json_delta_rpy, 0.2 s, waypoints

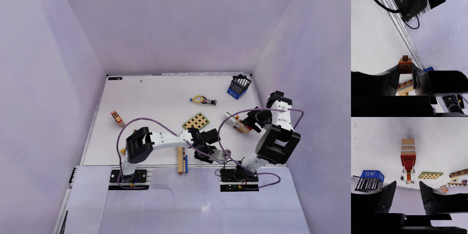R 291 -373 133, 15 18 -97, -71 71 2, 70. L 85 -112 67, -22 -41 -89, -89 47 1, 31. Camera -178 27 953, 51 1 -86, 0 -100 -2

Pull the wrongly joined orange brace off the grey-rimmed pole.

{"right": {"position": {"x": 0.0, "y": 0.0, "z": 0.1}, "rotation": {"roll": -0.1, "pitch": -0.1, "yaw": 0.0}}, "left": {"position": {"x": 17.7, "y": 7.1, "z": 14.1}, "rotation": {"roll": 0.9, "pitch": -0.6, "yaw": 13.8}, "grip": 0.00}}
